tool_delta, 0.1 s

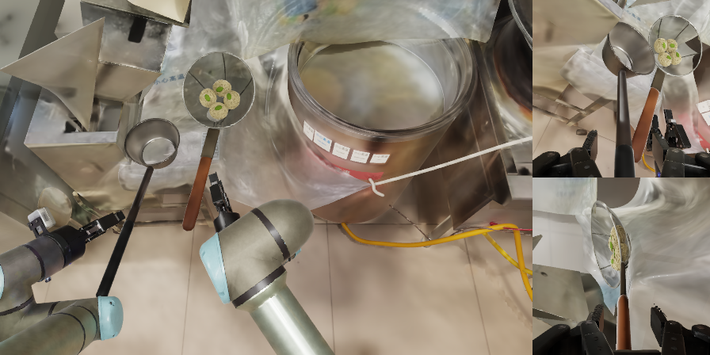R -167 1009 480, -29 -3 96, 11 99 6, 52. L -381 864 311, 36 68 64, 80 -58 17, 59. Camera 1681, -2 90 44, 100 2 0

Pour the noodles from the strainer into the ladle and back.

R491501508499499500499 L489500505500500500501
